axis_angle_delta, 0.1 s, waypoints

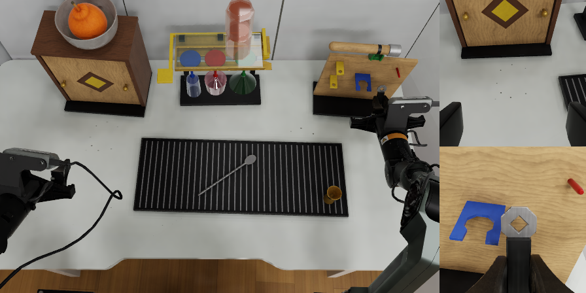R 484 -429 139, 94 -5 -34, -2 -99 10, 14. L 275 303 258, 81 -11 -57, -14 -99 -1, 69. Camera -2 -38 1001, 39 0 -92, 0 -100 0

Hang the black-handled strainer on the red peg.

right position: 1.0 -4.0 0.4; rotation: 0.58 -0.75 -0.33 10.2; gripper: 0.0
left position: 0.0 0.1 0.0; rotation: -0.11 0.88 0.46 0.6; gripper: 7.0
